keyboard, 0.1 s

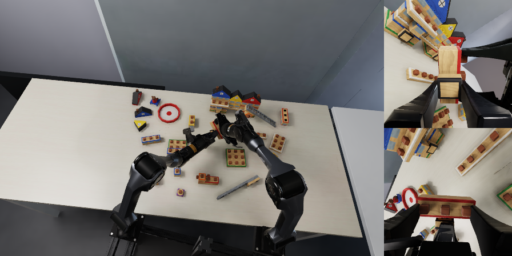R 161 906 541, -21 83 52, 50 55 -66, 77. L 125 930 528, 76 10 65, 42 -84 -36, 31. Camera 1056, 2 86 51, 100 -3 0

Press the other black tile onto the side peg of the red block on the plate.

R> a6 f1 s5 k1 q1 x11 L> d4 r1 w3 x11
